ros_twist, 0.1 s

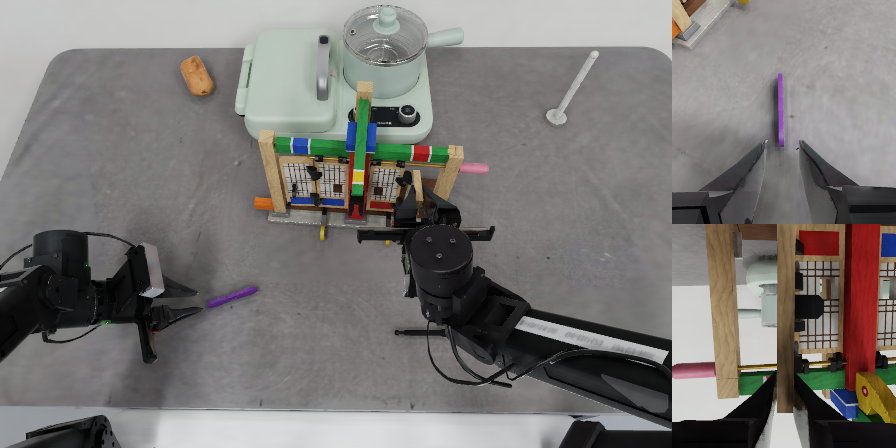R 348 -109 174, 97 3 -24, -2 100 3, 10. L 226 225 48, 27 -66 -70, -93 -36 -2, 23. Camera -2 -1 702, 49 1 -87, 1 -100 0

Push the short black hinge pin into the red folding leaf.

right_twist: {linear: {x: 0.000, y: 0.000, z: 0.000}, angular: {x: 0.00, y: -0.05, z: -0.05}}
right_gripper: {position: 0.000}
left_twist: {linear: {x: -0.003, y: 0.005, z: -0.002}, angular: {x: 0.03, y: -0.04, z: -0.03}}
left_gripper: {position: 0.024}
